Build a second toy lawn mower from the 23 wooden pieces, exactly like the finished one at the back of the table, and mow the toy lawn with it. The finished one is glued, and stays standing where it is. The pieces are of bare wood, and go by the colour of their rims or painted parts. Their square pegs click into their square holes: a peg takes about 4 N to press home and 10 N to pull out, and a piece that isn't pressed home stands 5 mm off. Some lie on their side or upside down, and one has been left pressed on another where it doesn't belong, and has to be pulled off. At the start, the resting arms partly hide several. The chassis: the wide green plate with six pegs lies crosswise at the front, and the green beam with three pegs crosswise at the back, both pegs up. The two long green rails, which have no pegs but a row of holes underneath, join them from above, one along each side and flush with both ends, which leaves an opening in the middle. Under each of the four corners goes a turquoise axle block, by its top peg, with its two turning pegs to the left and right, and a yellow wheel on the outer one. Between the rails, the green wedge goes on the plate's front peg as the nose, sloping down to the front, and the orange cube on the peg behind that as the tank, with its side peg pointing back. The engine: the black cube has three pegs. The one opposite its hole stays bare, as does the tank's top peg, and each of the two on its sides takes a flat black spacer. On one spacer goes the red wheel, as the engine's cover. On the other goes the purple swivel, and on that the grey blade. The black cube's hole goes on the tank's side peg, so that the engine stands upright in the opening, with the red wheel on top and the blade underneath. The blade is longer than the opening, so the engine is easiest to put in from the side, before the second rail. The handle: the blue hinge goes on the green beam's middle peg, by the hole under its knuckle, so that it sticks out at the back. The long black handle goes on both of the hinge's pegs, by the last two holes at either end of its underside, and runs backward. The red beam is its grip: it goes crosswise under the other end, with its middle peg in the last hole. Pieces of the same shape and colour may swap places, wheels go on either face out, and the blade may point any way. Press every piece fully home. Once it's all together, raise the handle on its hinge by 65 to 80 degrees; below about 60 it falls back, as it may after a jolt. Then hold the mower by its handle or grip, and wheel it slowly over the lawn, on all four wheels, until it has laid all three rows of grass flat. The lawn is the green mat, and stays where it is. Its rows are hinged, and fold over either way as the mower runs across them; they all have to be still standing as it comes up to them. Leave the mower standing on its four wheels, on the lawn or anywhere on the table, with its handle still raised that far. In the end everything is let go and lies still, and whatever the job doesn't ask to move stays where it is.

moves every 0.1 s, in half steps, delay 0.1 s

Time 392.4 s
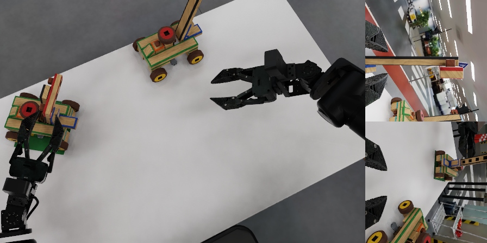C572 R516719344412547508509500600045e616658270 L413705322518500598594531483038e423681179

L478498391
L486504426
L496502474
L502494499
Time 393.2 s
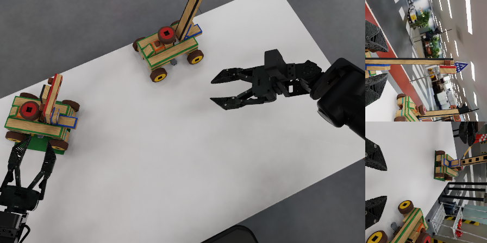C572 R516719344412547508509500600045e616658270 L410705308518500598594531483038e421679168

hold
hold
hold
hold
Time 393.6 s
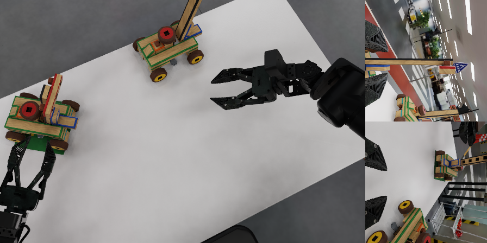C572 R516719344412547508509500600045e616658270 L410705308518500598594531483038e421679168

hold
hold
hold
hold
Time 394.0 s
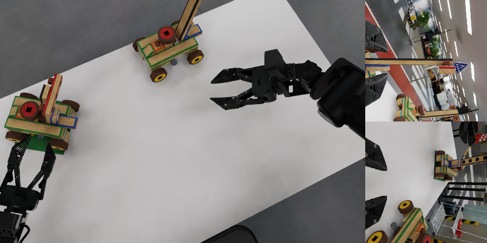C572 R516719344412547508509500600045e616658270 L410705308518500598594531483038e421679168

done
